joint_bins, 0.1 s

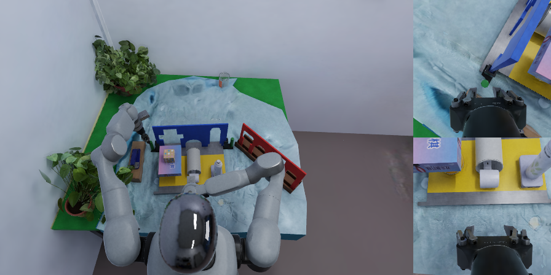R joints 14 75 -79 117 149 13 79, 318 34 100, 26 2 -96, 7 -100 0, 70. L joints -30 -66 127 -36 -83 23 59, 671 330 122, 9 -14 -99, -82 -57 0, 38. Camera -132 -40 1397, 55 1 -84, 2 -100 1

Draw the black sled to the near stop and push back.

129 129 126 130 128 131 128 178 128 128 128 128 128 128 128 94
